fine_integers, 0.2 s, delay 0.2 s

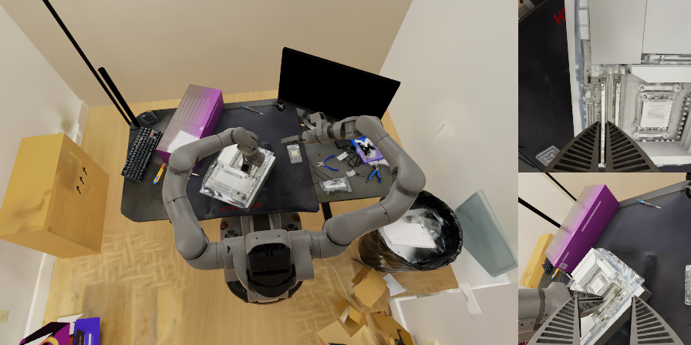R 562 -166 321, 33 66 -67, 29 -75 -60, 69. L 549 -7 139, 22 -13 -97, 51 86 0, 6. Camera -196 29 1476, 46 -3 -89, -9 -100 -2
56229,-16642,32085,-23676,-2014,-5451,6857,54892,-737,13920,7720,27887,-939,606

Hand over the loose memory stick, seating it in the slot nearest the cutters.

56206,-16615,32071,-23680,-2027,-5459,6960,54586,-614,14036,7777,27948,-903,0
